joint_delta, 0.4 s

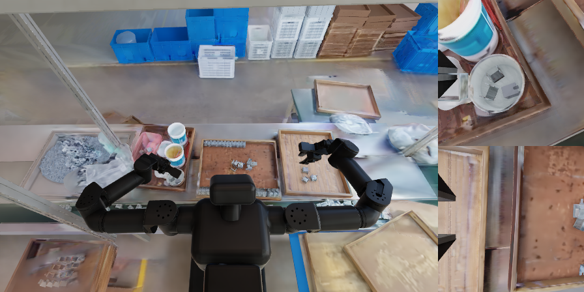R joints -99 -88 109 -97 -20 2 64, 421 -435 216, 17 34 -93, 98 -3 17, 39. L joints -88 92 -105 -128 -20 13 -59, 380 364 175, 32 1 -95, -84 48 -27, 1. Camera -198 20 1274, 56 3 -83, 1 -100 -2

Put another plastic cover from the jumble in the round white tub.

R500500500500500500500499 L523480476519487514536499
